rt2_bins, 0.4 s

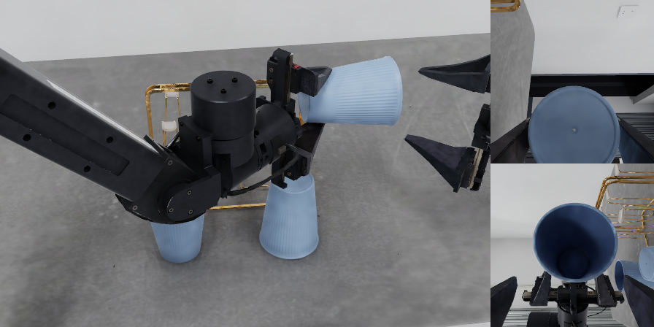R 209 -203 234, 62 78 -1, -1 0 -100, 87. L 255 -98 229, 66 -75 -1, 0 -2 100, 64. Camera -340 74 598, 79 -11 -61, -13 -99 0

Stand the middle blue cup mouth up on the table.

0 138 143 125 128 129 128 0 128 128 128 128 128 128 187
